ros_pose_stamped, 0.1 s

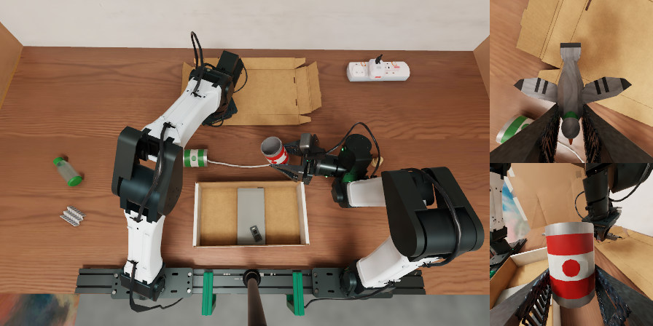R 306 -63 136, 20 98 -8, 98 -20 -7, 52. L 458 111 73, 25 14 -96, 41 -91 -3, 30. Camera 65 30 790, 32 -1 -95, 0 -100 1
right_pose: {position: {x: 0.3063, y: -0.0631, z: 0.1355}, orientation: {x: -0.586, y: -0.444, z: -0.508, w: 0.448}}
right_gripper: {position: 0.0524}
left_pose: {position: {x: 0.4583, y: 0.1109, z: 0.0733}, orientation: {x: -0.968, y: -0.204, z: -0.139, w: 0.042}}
left_gripper: {position: 0.0297}

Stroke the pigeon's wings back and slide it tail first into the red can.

right_pose: {position: {x: 0.3062, y: -0.0631, z: 0.1354}, orientation: {x: -0.586, y: -0.444, z: -0.509, w: 0.448}}
right_gripper: {position: 0.0402}
left_pose: {position: {x: 0.4559, y: 0.1452, z: 0.1043}, orientation: {x: -0.930, y: -0.326, z: -0.161, w: 0.049}}
left_gripper: {position: 0.0121}
